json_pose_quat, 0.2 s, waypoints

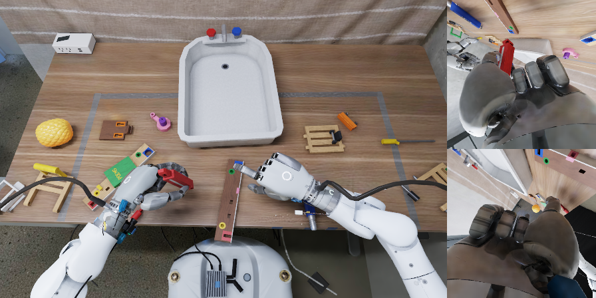R 437 -44 149, 48 51 -71, -47 -53 -70, 57, tips -56 -129 235, -52 -197 236, -20 -142 134, 1 -143 131, 21 -149 123. L 417 110 159, 16 -74 -65, 99 14 9, 17, tips -62 152 217, -63 179 218, -32 149 122, -11 151 120, 9 156 112. Camera 158 9 845, 46 1 -89, -1 -100 -1
{"right": {"position": [0.437, -0.044, 0.149], "rotation": [0.351, -0.863, 0.333, -0.145], "gripper": 0.057, "thumb": [-0.056, -0.129, 0.235], "index": [-0.052, -0.197, 0.236], "middle": [-0.020, -0.142, 0.134], "ring": [0.001, -0.143, 0.131], "little": [0.021, -0.149, 0.123]}, "left": {"position": [0.417, 0.110, 0.159], "rotation": [0.342, 0.611, 0.672, -0.241], "gripper": 0.017, "thumb": [-0.062, 0.152, 0.217], "index": [-0.063, 0.179, 0.218], "middle": [-0.032, 0.149, 0.122], "ring": [-0.011, 0.151, 0.120], "little": [0.009, 0.156, 0.112]}}

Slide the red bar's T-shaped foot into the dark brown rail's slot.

{"right": {"position": [0.439, -0.040, 0.141], "rotation": [0.312, -0.889, 0.306, -0.136], "gripper": 0.062, "index": [-0.053, -0.198, 0.236]}, "left": {"position": [0.409, 0.133, 0.149], "rotation": [0.295, 0.635, 0.678, -0.224], "gripper": 0.000}}
